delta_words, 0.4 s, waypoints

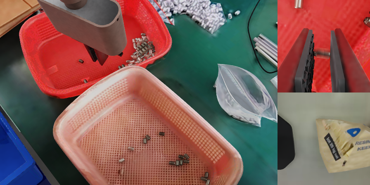R 263 477 -114, -1 100 -2, 62 -1 -78, 82. L -84 543 400, 9 99 14, 86 -1 -50, 10. Camera 599, 0 87 50, 100 1 0

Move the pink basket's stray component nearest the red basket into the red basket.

R right 0 tipaway 0 L down 17 tipaway 0 close 2
